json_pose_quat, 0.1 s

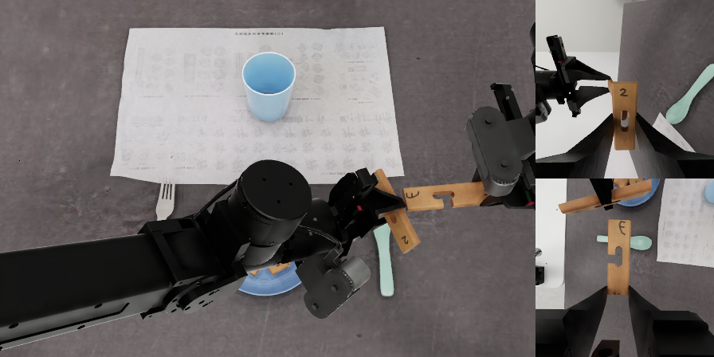R 259 -264 158, -3 20 -98, 100 9 -1, 27. L 235 -149 161, 33 -88 -35, -12 33 -94, 27. Camera -7 -15 712, 45 -1 -89, -1 -100 1
{"right": {"position": [0.259, -0.264, 0.158], "rotation": [0.078, -0.670, -0.735, -0.066], "gripper": 0.027}, "left": {"position": [0.235, -0.149, 0.161], "rotation": [0.105, -0.147, 0.808, -0.561], "gripper": 0.027}}

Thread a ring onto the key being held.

{"right": {"position": [0.259, -0.264, 0.159], "gripper": 0.000}, "left": {"position": [0.238, -0.154, 0.159], "rotation": [0.104, -0.152, 0.807, -0.562], "gripper": 0.000}}
